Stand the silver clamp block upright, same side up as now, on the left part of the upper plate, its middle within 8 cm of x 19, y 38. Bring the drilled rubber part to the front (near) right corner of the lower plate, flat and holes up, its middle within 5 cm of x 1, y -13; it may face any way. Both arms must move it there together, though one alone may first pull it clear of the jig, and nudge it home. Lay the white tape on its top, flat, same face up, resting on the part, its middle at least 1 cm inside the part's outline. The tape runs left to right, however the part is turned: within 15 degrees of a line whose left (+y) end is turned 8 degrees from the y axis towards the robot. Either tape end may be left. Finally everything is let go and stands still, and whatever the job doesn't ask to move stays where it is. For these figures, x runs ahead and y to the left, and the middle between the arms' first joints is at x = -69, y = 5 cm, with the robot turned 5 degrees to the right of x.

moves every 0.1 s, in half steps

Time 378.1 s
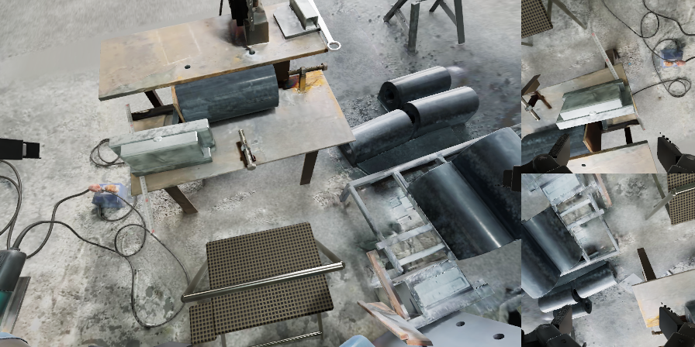C563 R583581284506588547400501509087 L402583302505588547400500510088

L503510510498506501500
L506520520498514501500
L510538537497526504500
L513550547496534505500
L514558554494538505500
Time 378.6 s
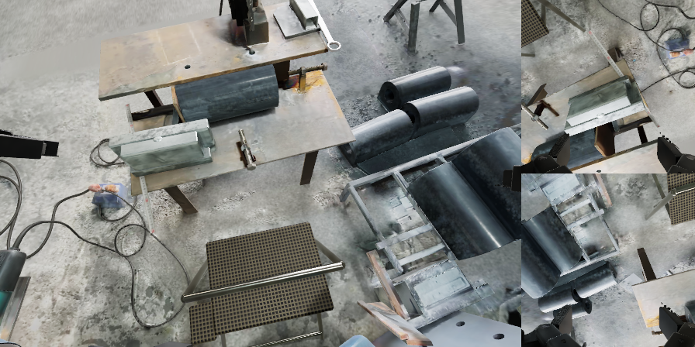C563 R583581284506588547400501509087 L404590309510589544404498527088

L514558554494538505500
L515558555494540505500
L515558555494540505500
L515558555494540505500
L515556555494538505500
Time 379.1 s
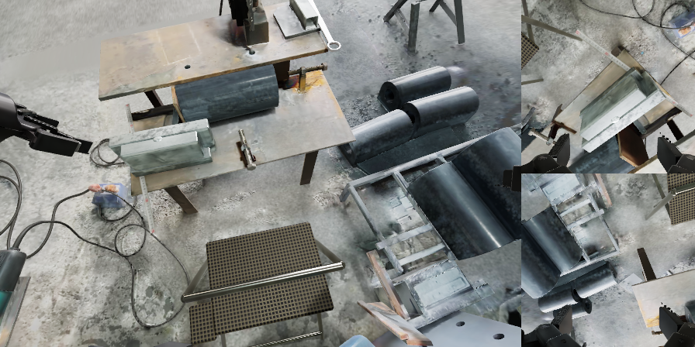C563 R583581284506588547400501509087 L408603322519592534417496556088

L515556555494540505500
L515554555496540505500
L515556555496540505500
L516556557496538505500
L514556558494538505500
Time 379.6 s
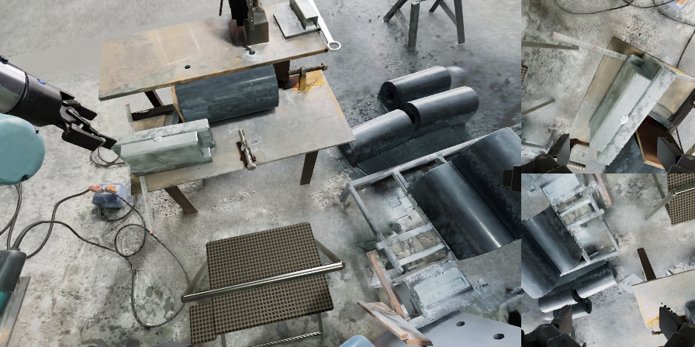C563 R583581284506588547400501509087 L411616334524594523439496579088

L513554556494538505500
L513556556493540504500
L515556555493540504500
L515556555494540505500
L514556554496538505500
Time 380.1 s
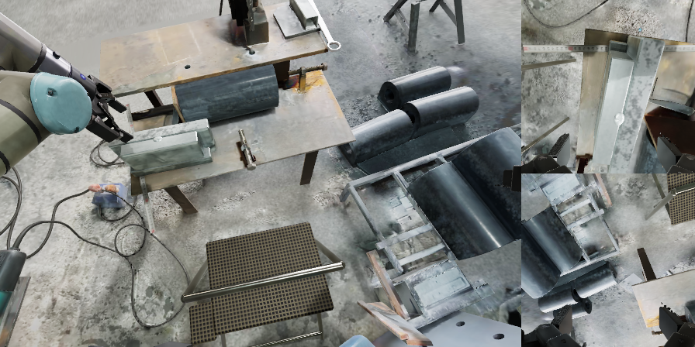C563 R583581284506588547400501509087 L414629347526596510467499594088

L511546544496530505500
L508536534496524502500
L504516516498512501500
L504506507
hold
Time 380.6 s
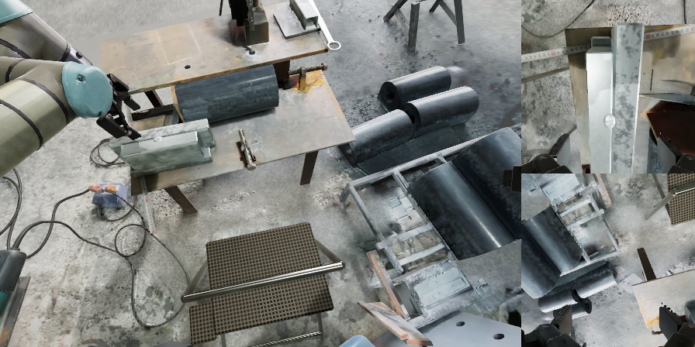C563 R583581284506588547400501509087 L416635352526597505480500598088

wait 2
L504520503
L509540504
L515566503
L517572503
L514566502
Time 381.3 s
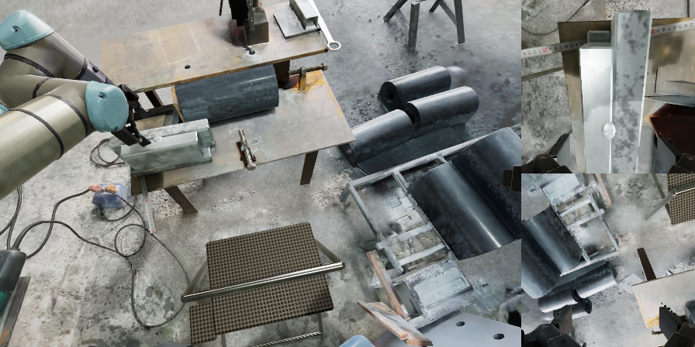C563 R583581284506588547400501509087 L418645353526596506479500598088

L513554503
L512544501
L512542501
L512542501
L510542502
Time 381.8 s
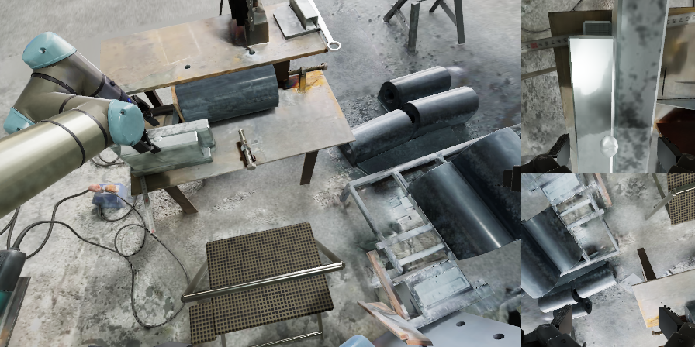C563 R583581284506588547400501509087 L421655354526596506479500598088

L506528499
L502512499
L502502499498500501460
L500502500500500500460
L500502500501500502460
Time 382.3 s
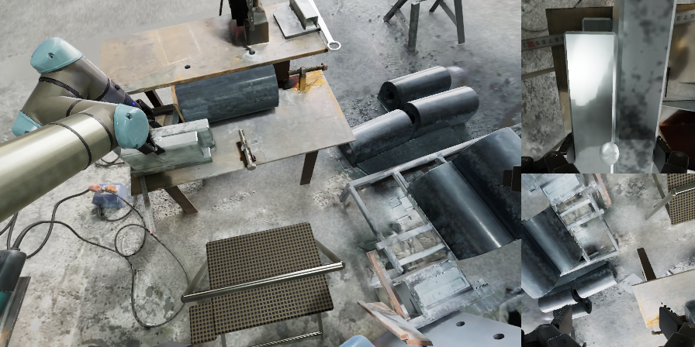C563 R583581284506588547400501509087 L421657354526596505479500598076

L502504499500500500460
L499502498498500501460
L499502498498500501460
hold
hold
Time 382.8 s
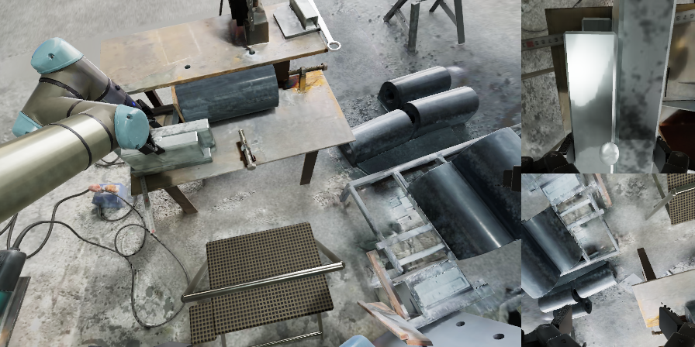C563 R583581284506588547400501509087 L421657354525597505479500598076

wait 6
L500494500
L499486503
L496470502
L495456503
L491444505
L491444505
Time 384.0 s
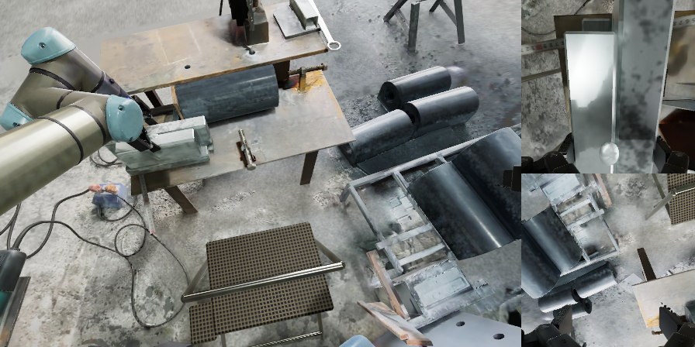C563 R583581284506588547400501509087 L420652353525597504479502598076

L494460505
L498476505
L501488506
L503490505
L502490504
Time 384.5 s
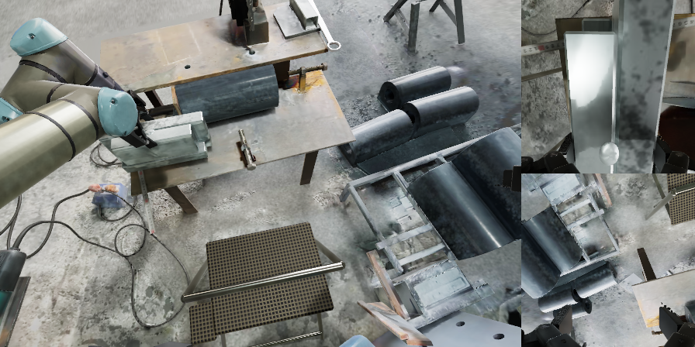C563 R583581284506588547400501509087 L419648354525597505479501598076

L501494502
hold
hold
hold
L500474500
L500448500
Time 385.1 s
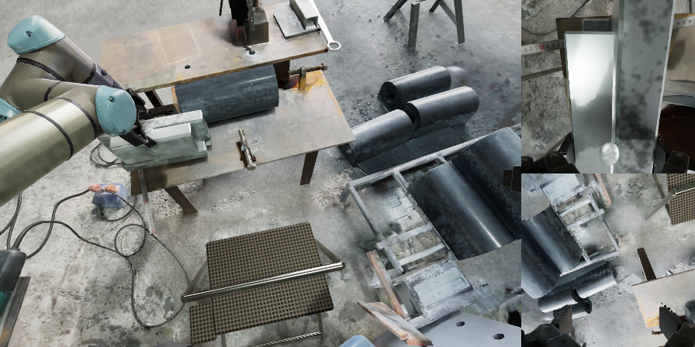C563 R583581284506588547400501509087 L420645354525597505479500598076

L501408502
L500390500
L500374500
L500374500
L497376511
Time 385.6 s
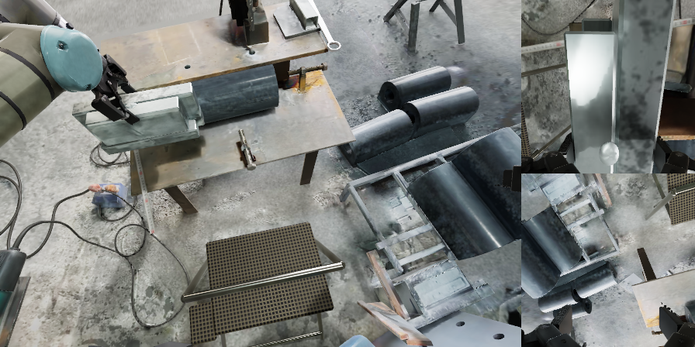C563 R583581284506588547400501509087 L420619354525597505479500598076

L495382521
L484420560500494500490
L476458593500488500490
L467498620500484500490
L469508619498486501490
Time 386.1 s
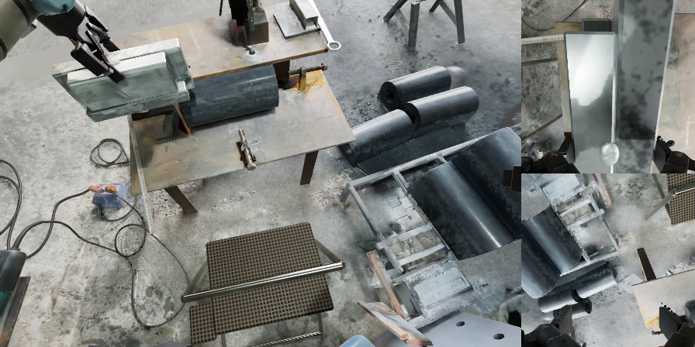C563 R583581284506588547400501509087 L415605372525597507473500596076

L467516620498486501490
L467514620498486501490
L467516620500486500490
L469516619500486500490
L470518612500486500490
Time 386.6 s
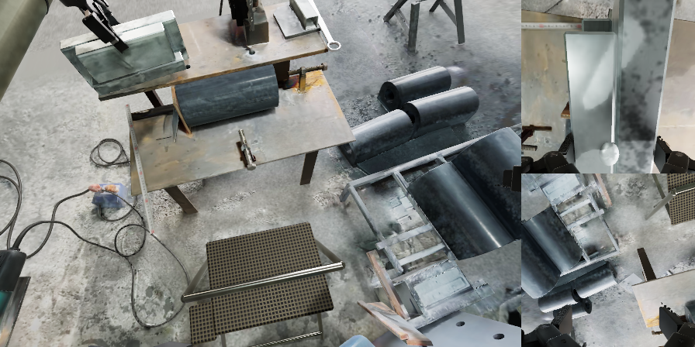C563 R583581284506588547400501509087 L408608399524596510462500593076

L470518608498486501490
L479530574498492501490
L487540545
L497540511
L499532507
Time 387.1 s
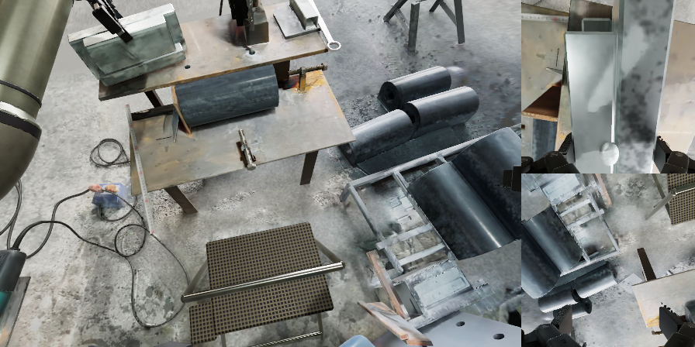C563 R583581284506588547400501509087 L405614412523597511458500591076

L500518500
L499506498
L499504498
L499504498
L499504498
L499504498
L499504498
L499504498
L499504498
L499504498
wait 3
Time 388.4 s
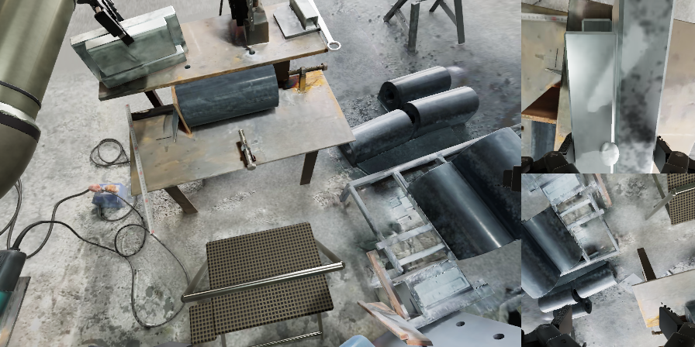C563 R583581284506588547400501509087 L405615412524597511458500591076

R494514519501496506500 L500504500500498500514
R489528539503492514500 L500504500500498500512
R481552573505486527500 L500504500500498500512
R476564589507482532500 L500502500498500501508
R471574602507478537500 L500474500
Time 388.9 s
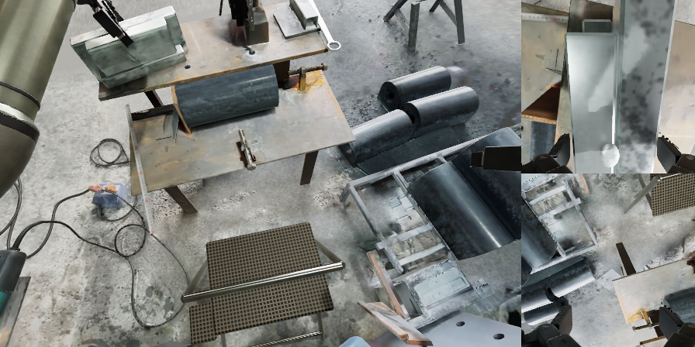C563 R580590297487586550401485500087 L404615412523597511457500590087

R471574600507478537500 L501446502
R471574602506478538500 L520430481
R471574600507480537500 L536432461
R470574603507480537500 L563456430
R471572602507480537500 L575478414
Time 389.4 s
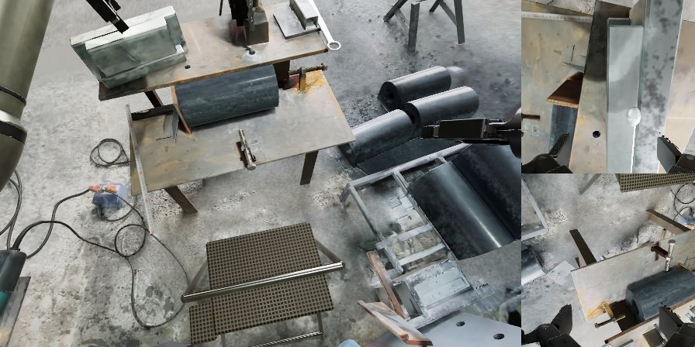C563 R573607321454574549411457482087 L411602404523597510457501590087

R471572600507478537500 L590504404
R471570600508478538500 L593510410
R463566600508478538500 L572516439500486496500
R460564597507478537500 L547512465501472493500
R452560594507480537500 L527512486502460490500
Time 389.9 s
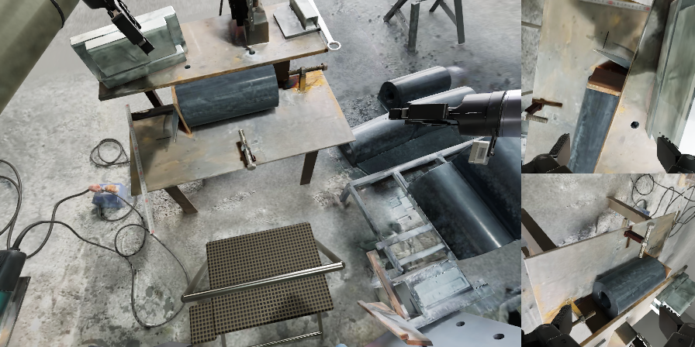C563 R565622343427553543432435465087 L427605389524596513447502585087

R449558593507480537500 L527512486502458490500
R441554595507484530500 L523512488501458488500
R436552595505486522500 L525512487499458489500
R427548594503490514500 L524514490499458489500
R423546591502492513500 L525516492499458489500
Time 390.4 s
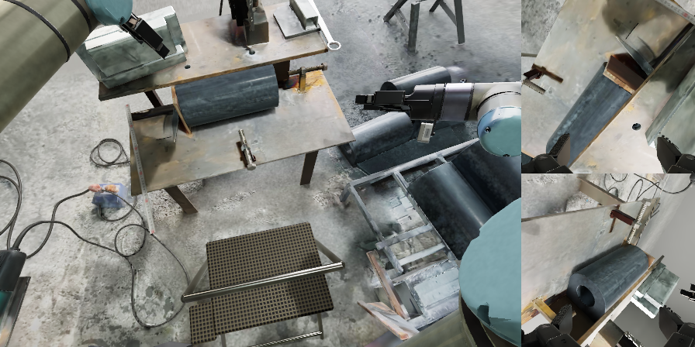C563 R550634365414536536451425455087 L432608387526594522422507563087

R416542590502494513500 L524518494501458488500
R414538587503494514500 L524518494500458491500
R409534585502492513500 L524518494500458491500
R408532583502492513500 L524518494500458491500
R405532582502492513500 L522518495501458488500
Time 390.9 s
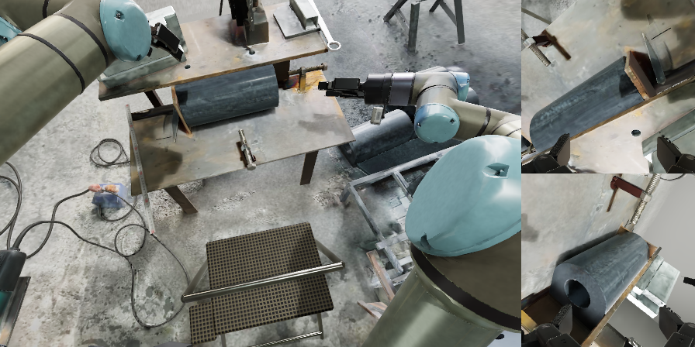C563 R530642385409526531461422451087 L437612386524592531407514533087

R407532581502494513500 L522518495501458488500
R405532582502494513500 L522518495499458489500
R407530581502494513500 L524520494500458491500
R422526567501494511500 L524520494500458491500
R437522552500494509500 L524520494501458488500
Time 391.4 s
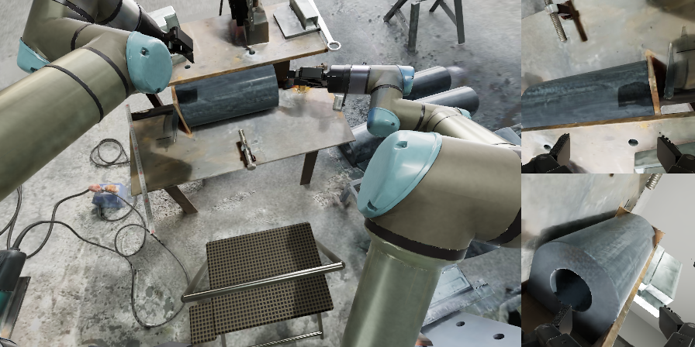C563 R510647402405517527471420448087 L442616385520590539402521501087

R467514528 L518514495500466491500
R485508510 L513510495501474493500
L508504498501486497500
L505502497
L502500499
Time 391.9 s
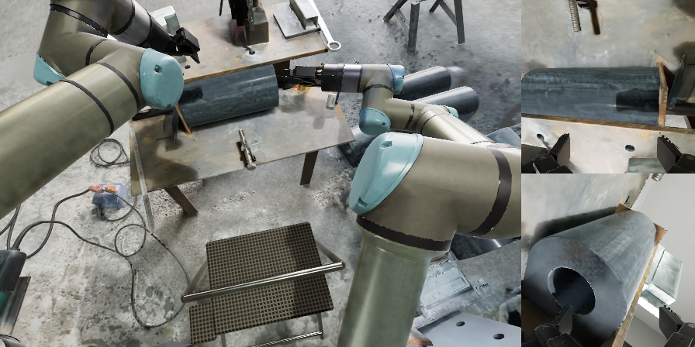C563 R507649405405516526473419448087 L444618384517589542404525486087

hold
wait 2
R482504500500500500491
R463506503500500500491
R448512504498500501483
R448512504498500501491
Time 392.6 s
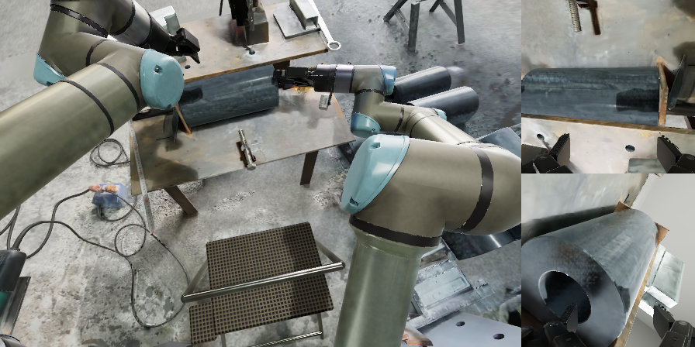C563 R501649405405515526473419448074 L445618384517589542404525486087

R454512506498500501492
R456510507
R462510508
R463510510
R477506507
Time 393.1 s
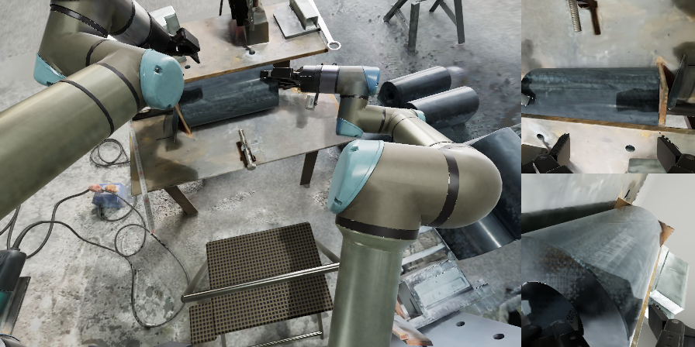C563 R492651407405515526473419448069 L445618384517589542404525486087

R488502504
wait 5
R500498500
hold
hold
hold
R500496500
hold
hold
hold
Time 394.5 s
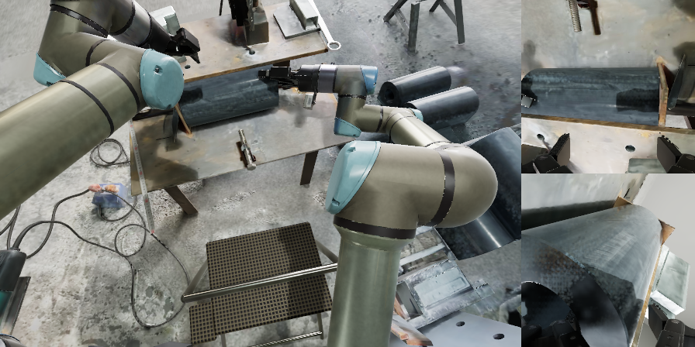C563 R491650407405515526473419448069 L445618384517589542404525486087

R500498500
hold
hold
R500498500
hold
hold
R500498500
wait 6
R500498500
R500496500
hold
R500496500
R500496500
R500496500
R500496500
R500496500
R500496500
R500496500
R500496500
R500496500
R500496500
R500496500
R500496500
R500496500
R500496500
R500496500
R500494500
R500494500
R500494500
R500494500
R500494500
R500494500
R500494500
R500494500
R500494500
R500496500
R500496500
R500496500
R500496500
R500496500
R500496500
R500496500
R500494500
R500494500
R500494500
R500492500
R500492500
R500492500
R500500500
hold
R500502500
R500504500
R500506500
R500508500
R500510500
R500520500
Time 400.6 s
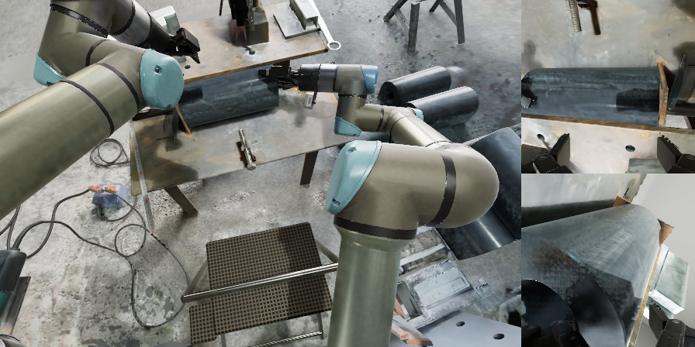C563 R491650407405515526473419448070 L445618384517589542404525486087

R500520500
R500520500
R500516500
R501520502
R499520503
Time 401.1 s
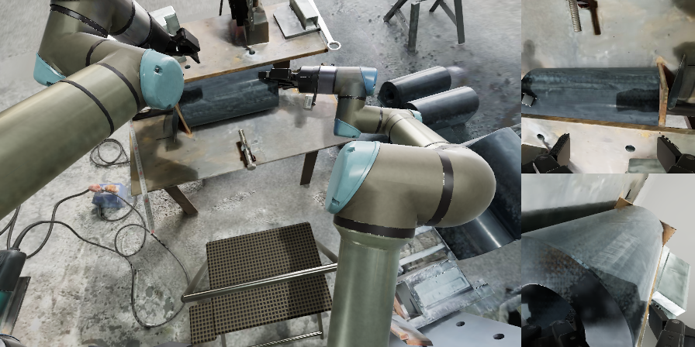C563 R491652407405515526473419448070 L445618384517589542404525486087

R499518503
R499514503
R500512500
R500512500
R500512500
R500512500
R500512500
R500512500
R500512500
R500512500
R500512500
R500512500
R500512500
R500512500
R500512500
R500512500
R500512500
R500512500
R500512500
R500512500
R500512500
R500508500496502497500
R500504500
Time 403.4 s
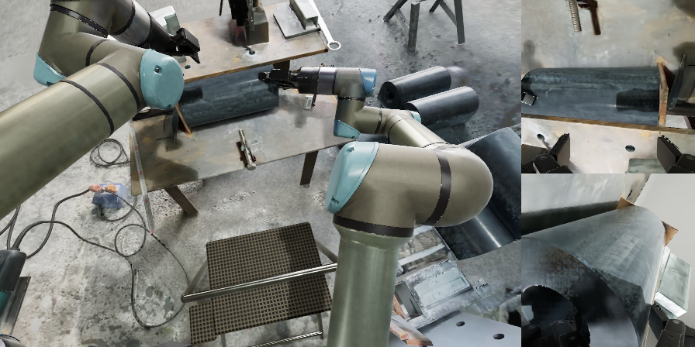C563 R491653407405515526473419448070 L445618384517589542404525486087

R500502500495502498500
R497500499
R497498499
R499496498
R500496500
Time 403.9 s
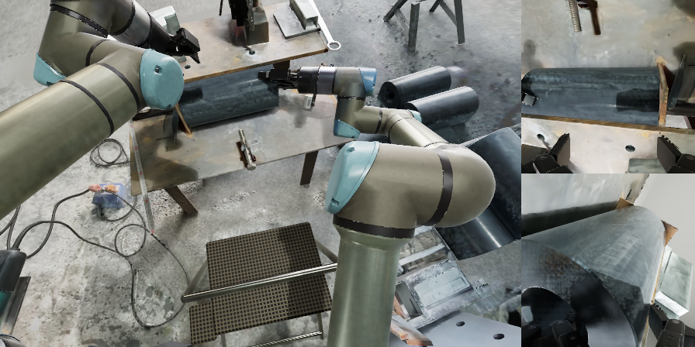C563 R491652407405516526472418450070 L445618384517589542404525486087

R500496500
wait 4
R500496500
R500494500
R500494500
R500494500
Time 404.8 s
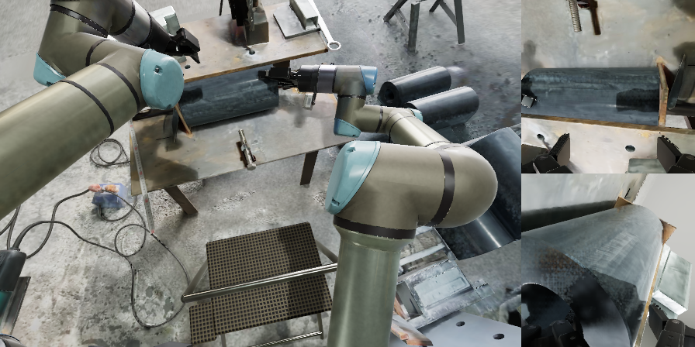C563 R491651407405516526472418450070 L445618384517589542404525486087

R500496500
R500496500
hold
R500498500
hold
R500498500
hold
hold
R500498500
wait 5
R500498500
hold
hold
R500496500
R500496500
R500496500
R500496500
R500496500
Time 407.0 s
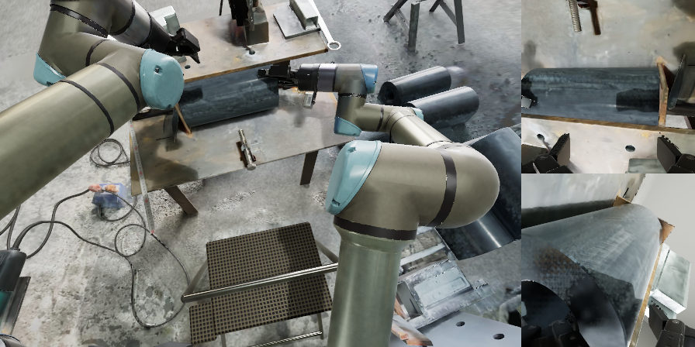C563 R491650407405516526472418450070 L445618384517589542404525486087

R500496500
R500496500
R500496500
R500496500
R500496500
R500496500
R500496500
R500496500
R500496500
R500496500
R500496500
R500496500
R500494500
R500494500
R500494500
R500494500
R500494500
R500494500
R500494500
R500494500
R500494500
R500496500
R500496500
R500496500
R500496500
R500496500
R500496500
R500496500
R500496500
R501496497502500499500
R501496497
R501494497
R500494500
R502494499
R502494499503502501500
R501494497
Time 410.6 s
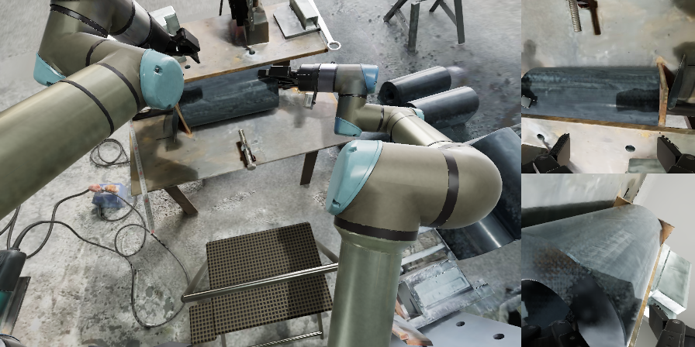C563 R492650407405517527471418450070 L445618384517589542404525486087

R501494497
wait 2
R499496498
R499496498
R499498498500502500500
R501498497
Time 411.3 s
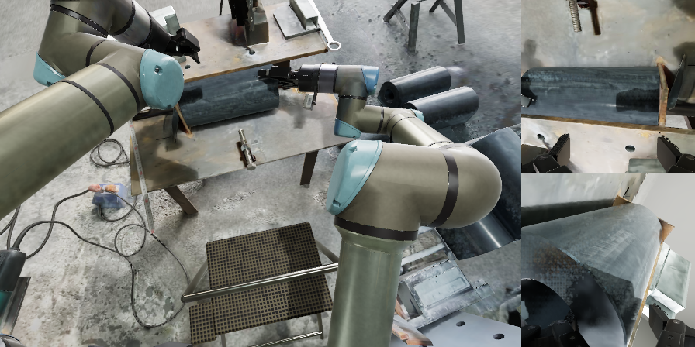C563 R492649406405516528471418450070 L445618384517589542404525486087

hold
hold
R501498497
hold
hold
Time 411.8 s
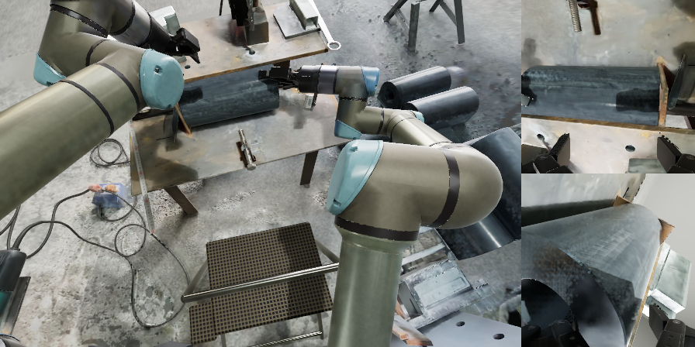C563 R492650406406516529471418450070 L445618384517589542404525486087

R499498498
hold
R501498497
R501496497500502500500
R501496497
R501496497
R500500500
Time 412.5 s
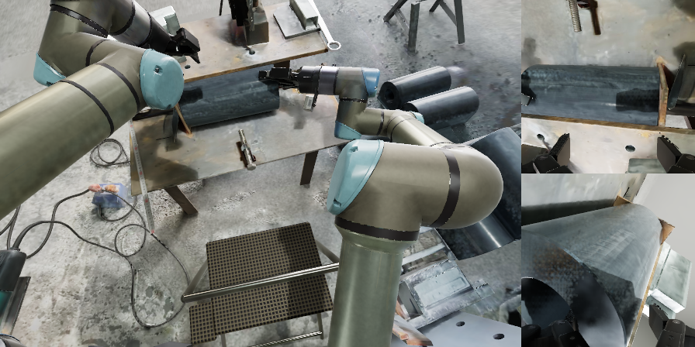C563 R492650405406516529470418450070 L445618384517589542404525486087

hold
R499502503
R501506502
R501508502
R501510502
R501512502
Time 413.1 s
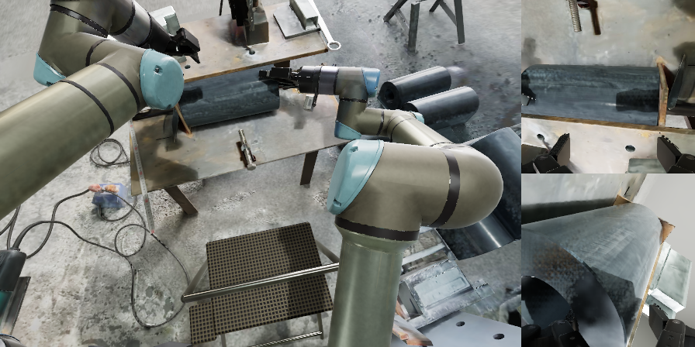C563 R492650406406516529470419450070 L445618384517589542404525486087

R500512500
R496512509
R496512509
R496512506
R497512499
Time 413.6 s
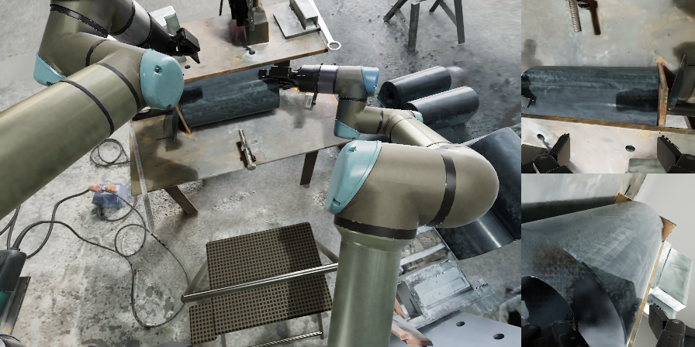C563 R492650407406516529471419450070 L445618384517589542404525486087

R497514499498500501510
R497514499497500499510
R498514501497500499510
R504518503
R503506501
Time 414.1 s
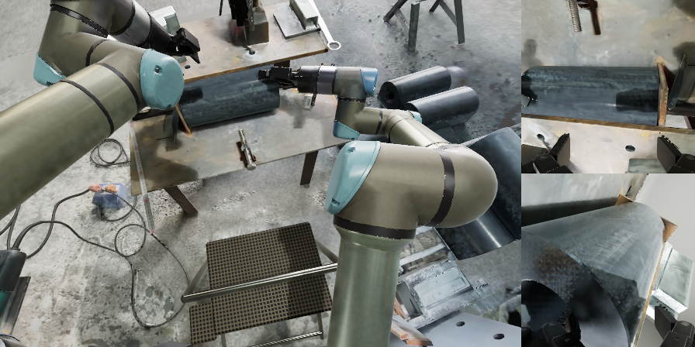C563 R492651407406516529470419450080 L445618384517589542404525486087

R502506499
R503506501
hold
hold
hold
